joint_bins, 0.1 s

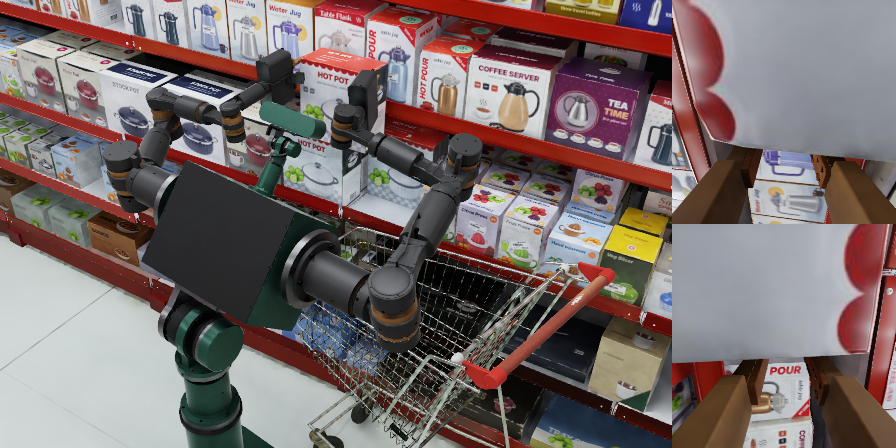R joints 53 101 11 -80 8 73 -10, 723 87 446, 93 34 10, -10 -1 99, 23. L joints -49 53 -6 -127 -6 91 5, 692 318 445, 100 2 10, 10 1 -100, 26. Base. Head 0 30. Camera -731 -982 1237, 64 53 -56, 64 -77 0

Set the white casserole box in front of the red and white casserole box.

128 125 127 124 128 129 129 78 127 132 129 130 129 131 127 87 128 128 128 128 128
